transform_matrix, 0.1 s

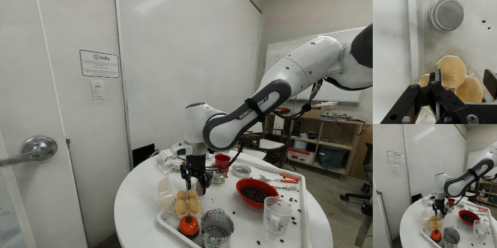R 708 195 76, -4 0 -100, -99 -10 4, 60. Camera 411 615 480, 62 -74 -25, -76 -64 2
matrix: 0.103 -0.994 -0.036 0.708 -0.995 -0.103 -0.003 0.195 -0.001 0.036 -0.999 0.076; gripper: 0.060

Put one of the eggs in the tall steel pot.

matrix: 0.103 -0.995 -0.006 0.719 -0.995 -0.103 0.000 0.199 0.000 0.006 -1.000 0.053
